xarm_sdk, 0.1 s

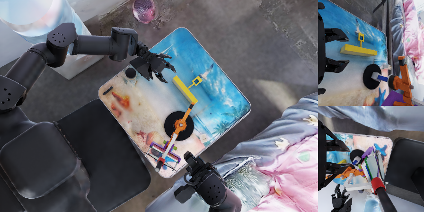R 373 -277 240, 8 46 -89, -15 88 44, 31. L 542 58 109, 24 -71 -67, -97 -15 -18, 52. Camera 313 -153 1497, 7 9 -99, 78 -62 0
right.set_servo_cartesian([373.2, -277.3, 239.7, 153.5, 8.0, -174.1])
right.set_gripper_position(253)
left.set_servo_cartesian([541.9, 58.3, 109.4, -164.7, -46.4, -92.3])
left.set_gripper_position(422)

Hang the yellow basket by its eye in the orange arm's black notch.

right.set_servo_cartesian([373.1, -277.4, 239.7, 153.5, 8.0, -174.2])
right.set_gripper_position(261)
left.set_servo_cartesian([545.1, 60.7, 107.8, -164.7, -46.0, -92.1])
left.set_gripper_position(424)
